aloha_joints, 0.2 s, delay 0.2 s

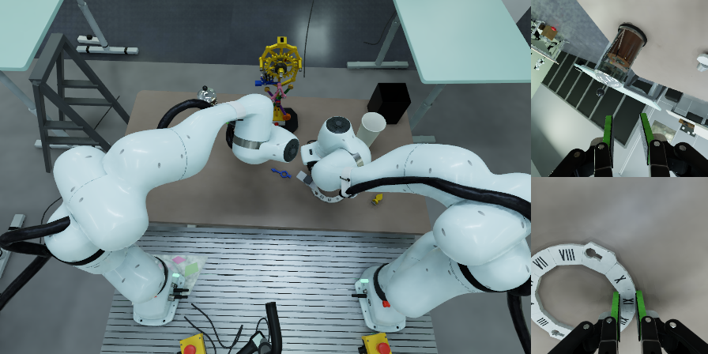R joints 48 -6 -17 -147 -3 141 -108, 380 -173 13, 1 0 -100, 58 82 1, 20. L joints -37 2 -11 -124 68 106 22, 512 163 191, 66 60 -45, -74 42 -53, 33. Camera -143 27 1050, 44 0 -90, 3 -100 1
[-0.651, 0.043, -0.200, -2.164, 1.179, 1.845, 0.390, 0.37, 0.832, -0.100, -0.290, -2.569, -0.057, 2.468, -1.886, 0.23]

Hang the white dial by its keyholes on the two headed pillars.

[-0.603, 0.067, -0.158, -2.066, 0.911, 1.832, 0.146, 0.38, 0.828, -0.201, -0.277, -2.544, -0.105, 2.367, -1.844, 0.00]
